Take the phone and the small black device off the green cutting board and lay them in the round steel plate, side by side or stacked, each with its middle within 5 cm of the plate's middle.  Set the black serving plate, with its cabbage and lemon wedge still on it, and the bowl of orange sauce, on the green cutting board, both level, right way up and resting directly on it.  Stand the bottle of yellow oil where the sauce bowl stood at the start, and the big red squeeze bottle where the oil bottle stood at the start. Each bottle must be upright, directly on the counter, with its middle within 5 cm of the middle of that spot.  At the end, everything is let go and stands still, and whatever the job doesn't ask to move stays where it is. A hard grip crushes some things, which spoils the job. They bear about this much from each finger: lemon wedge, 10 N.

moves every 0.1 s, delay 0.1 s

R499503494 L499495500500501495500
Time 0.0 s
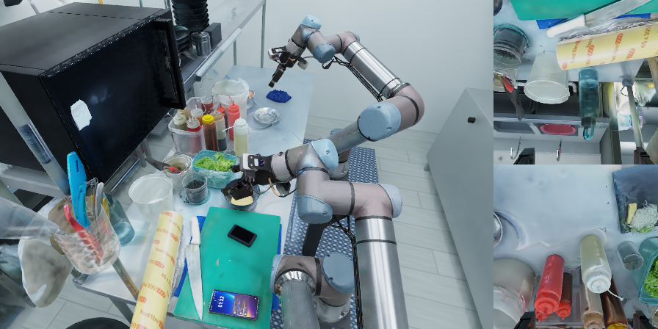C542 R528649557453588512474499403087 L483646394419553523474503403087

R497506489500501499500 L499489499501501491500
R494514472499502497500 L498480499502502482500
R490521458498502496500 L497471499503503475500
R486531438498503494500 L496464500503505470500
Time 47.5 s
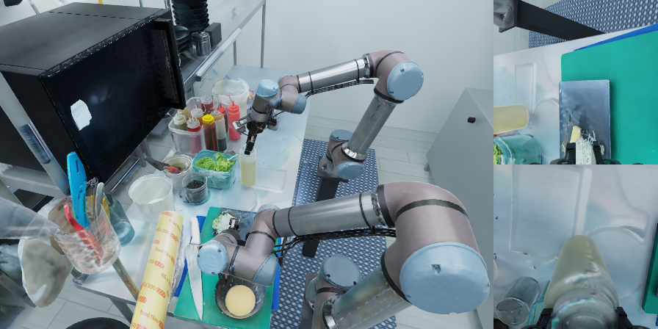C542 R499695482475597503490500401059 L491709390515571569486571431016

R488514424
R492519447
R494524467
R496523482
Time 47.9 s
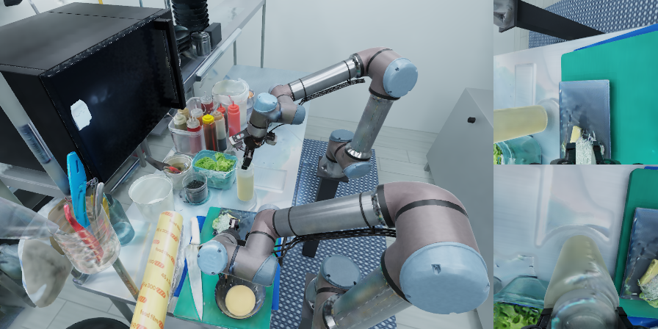C542 R497698465474597503491500400059 L491709390515571569486571431016

R498521491
R499516496500499500529
R500510498500499500529
R500506499500499500529
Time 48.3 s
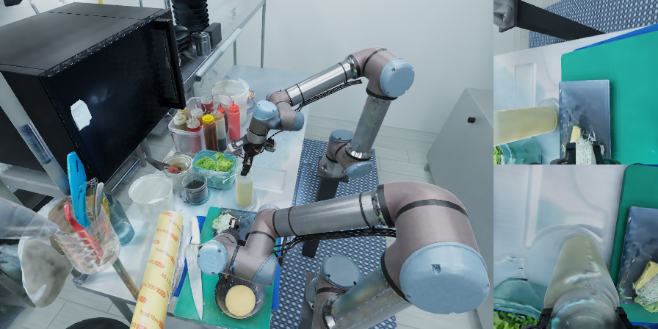C542 R496702463474597503491500400059 L491709390515571569486571431016

R500504499500499500529
R500503499500500500527
R500503500500500499510
R500502500
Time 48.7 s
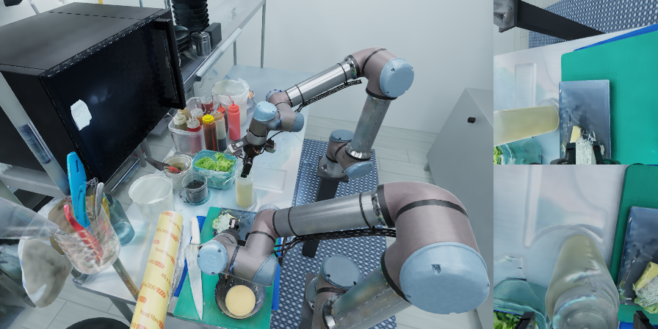C542 R496703463474596502492500400087 L491709390515571569486571431016

hold
hold
hold
hold
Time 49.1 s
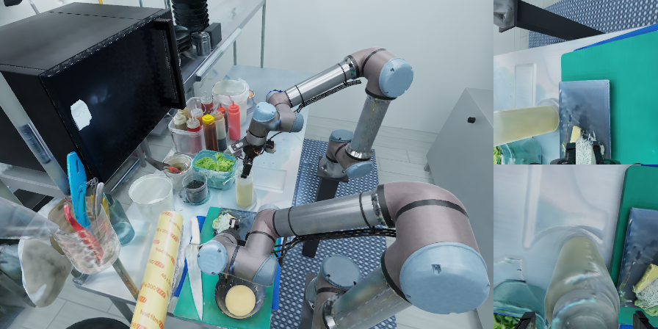C542 R496704463475597502492500400087 L491709390515571569486571431016

R501493500
R503487500
R508470499
R512454499
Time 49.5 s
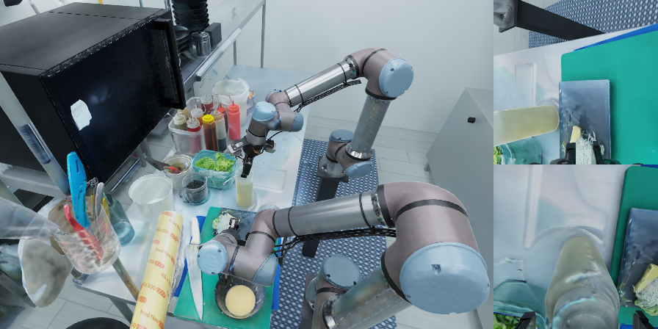C542 R497702463475597502491500400087 L491709390514571569486571431016

R513444512500501501500
R513438525500502501500
R507451553500504501500
R501465577500506501500
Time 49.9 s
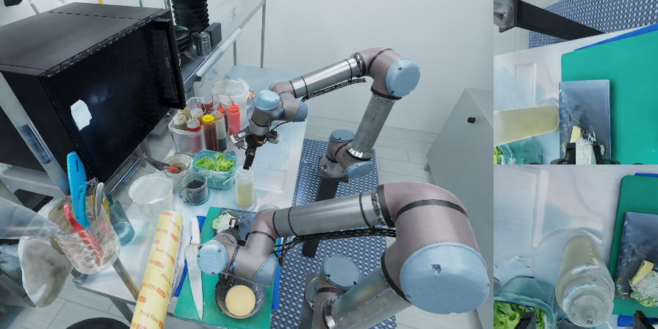C542 R499689466475597503490500400087 L491709390514571569486571431016

R495479596500507500500
R492488607500508500500
R490494613500509500500
R489497616500509500500
